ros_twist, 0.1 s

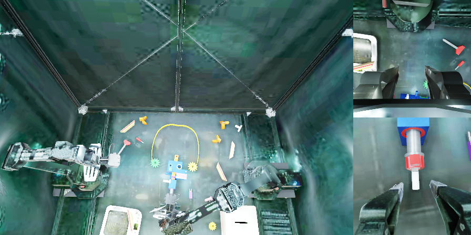R -132 29 29, 57 -7 -82, -11 -99 0, 35. L 1 336 276, 1 -8 -100, 100 2 1, 40. Camera -226 20 1231, 44 -2 -90, 1 -100 2

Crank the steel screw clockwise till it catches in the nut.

right_twist: {linear: {x: 0.003, y: 0.003, z: -0.023}, angular: {x: 0.00, y: 0.00, z: 0.00}}
right_gripper: {position: 0.036}
left_twist: {linear: {x: 0.000, y: 0.000, z: 0.000}, angular: {x: 0.00, y: 0.00, z: 0.00}}
left_gripper: {position: 0.041}
